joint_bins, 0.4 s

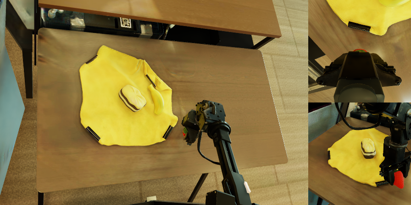R joints -23 9 22 -11 62 -81, 259 -146 75, -14 -14 -98, 89 -46 -6, 37. Camera 150 249 721, 26 -41 -88, -12 -91 39

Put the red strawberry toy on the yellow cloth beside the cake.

193 143 97 131 149 190 0
